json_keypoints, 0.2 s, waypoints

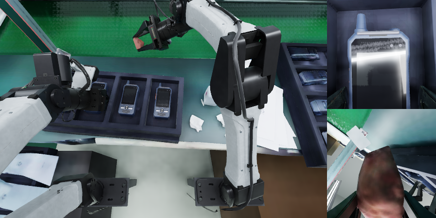R 474 78 145, -1 88 -47, -76 -32 -56, 42. L 294 227 74, 49 -5 -87, -11 -99 -1, 72. Camera 47 -3 546, 40 -1 -92, 0 -100 1
{"right": {"points": [475.6, -27.8, 201.8, 497.5, 87.8, 162.7, 450.0, 68.1, 127.5]}, "left": {"points": [236.2, 232.7, 178.8, 289.3, 181.7, 73.6, 299.7, 272.7, 74.6]}}

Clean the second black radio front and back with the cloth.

{"right": {"points": [470.3, -26.8, 230.0, 477.6, 83.9, 183.1, 463.0, 77.8, 170.8]}, "left": {"points": [236.4, 233.3, 179.1, 290.0, 183.4, 74.3, 299.2, 271.0, 74.3]}}
